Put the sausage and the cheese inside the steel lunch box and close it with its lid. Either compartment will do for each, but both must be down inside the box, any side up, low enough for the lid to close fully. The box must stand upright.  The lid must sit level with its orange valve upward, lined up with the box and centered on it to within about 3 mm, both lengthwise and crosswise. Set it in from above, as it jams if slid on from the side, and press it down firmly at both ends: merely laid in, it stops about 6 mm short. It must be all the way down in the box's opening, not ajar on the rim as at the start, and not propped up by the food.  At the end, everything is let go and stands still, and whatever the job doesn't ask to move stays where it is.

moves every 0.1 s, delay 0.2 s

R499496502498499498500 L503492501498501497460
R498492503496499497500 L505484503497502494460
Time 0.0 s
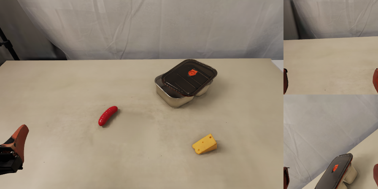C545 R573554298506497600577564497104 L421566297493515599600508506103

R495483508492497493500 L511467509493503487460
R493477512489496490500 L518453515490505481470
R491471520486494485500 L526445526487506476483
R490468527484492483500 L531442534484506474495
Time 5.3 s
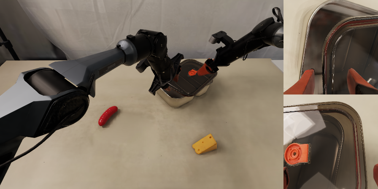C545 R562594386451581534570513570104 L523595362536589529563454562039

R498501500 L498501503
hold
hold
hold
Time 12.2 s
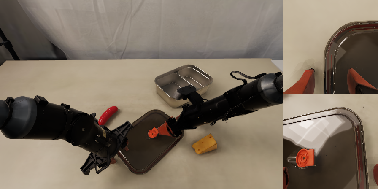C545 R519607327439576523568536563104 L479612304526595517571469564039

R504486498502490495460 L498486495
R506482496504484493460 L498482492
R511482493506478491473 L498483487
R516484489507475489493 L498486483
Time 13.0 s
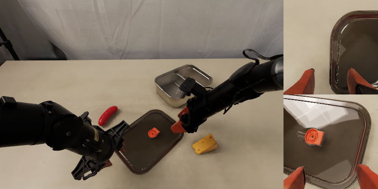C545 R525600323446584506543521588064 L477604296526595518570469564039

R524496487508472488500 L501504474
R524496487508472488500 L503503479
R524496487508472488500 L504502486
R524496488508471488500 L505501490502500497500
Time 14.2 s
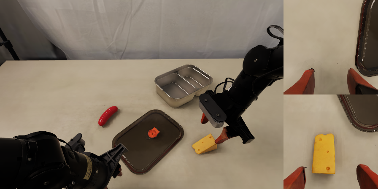C545 R546597313480598494468499595064 L477606284526595518570469564039

R499501495500497499500
R498501496
R498501496
R498501496
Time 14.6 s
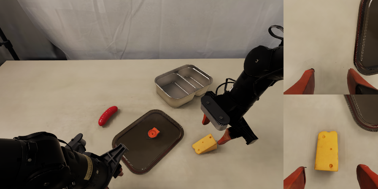C545 R547597313481598494466499594064 L477606284526595518570468564039

R498500497
R499500498
hold
hold
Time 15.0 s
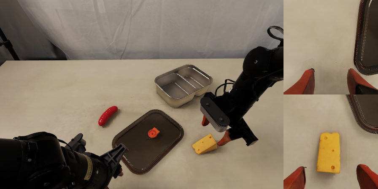C545 R546597312481598493464500593064 L477606284526595518570468564039

hold
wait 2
R500508501501502500500
R500516500500505500500
R501527501501506500500
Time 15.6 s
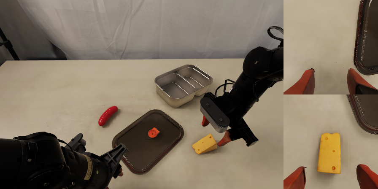C545 R547598311481598493464500593064 L477606284526595518570468564039

R500536503501507501500
R499533503500505501500
R499526504501504501500
R499515504
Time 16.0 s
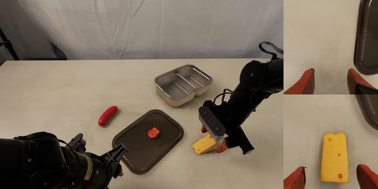C545 R547607311481598494469500595064 L477606284526595518570468564039

R499508503
R499505502
R499504502
R499504501
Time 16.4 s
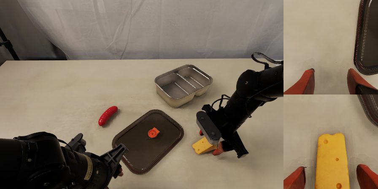C545 R547610311481598495470499596064 L477606284526595518570468564039

R499503501
R499502501
hold
hold
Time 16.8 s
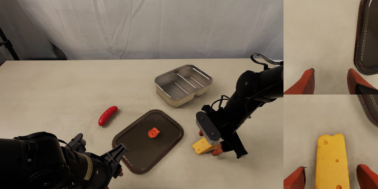C545 R547610311481598495471499596064 L477606284526595518570468564039

hold
hold
R500500500500500500460
R500500500500500500460
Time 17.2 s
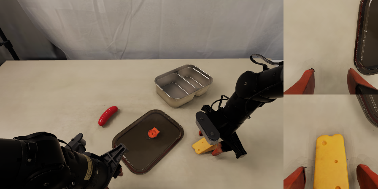C545 R547611311481598495471499596064 L477606284526595518570468564039

R500500500500500500474
R500500500500500500490
R500500500500500500490
R500500500500500500490
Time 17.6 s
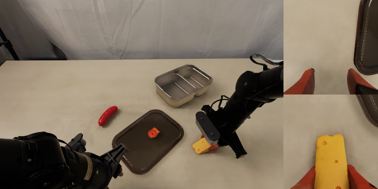C545 R547611311481598495471499596033 L477606284526595518570468564039

R500492501
R500483502
R500464504500507501490
R501447507500515501490
R503438514500523501490
R505436520500527502490
R507444533500529502490
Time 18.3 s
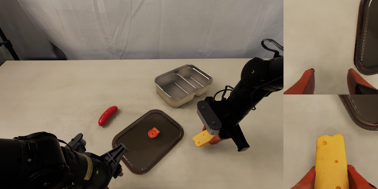C545 R546597314478598498483498599033 L477606284526595518570468564039

R508454542500528501490
R510469555500530501490
R511483563499531501490
R512492569499533502490
